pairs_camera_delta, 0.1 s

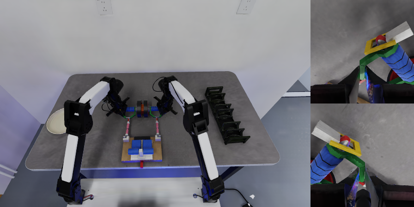R 41 66 930, -19 73 66, 69 58 -44, 8. L -195 72 926, 20 73 65, 65 -60 47, 8. Camera 815, 0 -64 -76

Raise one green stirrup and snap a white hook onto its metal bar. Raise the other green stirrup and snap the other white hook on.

R: position x=-1 y=+7 z=-3 rotation rx=+2.0 ry=-0.3 rz=+0.3 grip=-8 | L: position x=-2 y=+8 z=-3 rotation rx=+1.6 ry=-0.3 rz=-0.5 grip=-8
